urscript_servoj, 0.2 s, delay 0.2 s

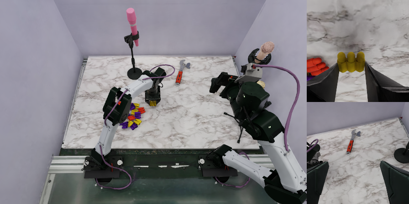R joints 33 45 73 -38 35 17, 242 -251 403, 99 -4 -15, -7 -98 -18, 87. L joints -36 129 107 -59 -4 -36, 354 38 43, 17 -2 -98, 1 -100 3, 40. Camera -174 46 947, 51 -1 -86, -1 -100 0
servoj([0.5828, 0.7916, 1.2669, -0.6689, 0.6119, 0.3033]) # right
rq_move(0) # right
servoj([-0.6327, 2.2519, 1.8693, -1.0378, -0.0689, -0.6345]) # left
rq_move(138) # left

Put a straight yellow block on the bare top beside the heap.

servoj([-0.6297, 2.2726, 1.8418, -1.0074, -0.0920, -0.6408]) # left
rq_move(181) # left
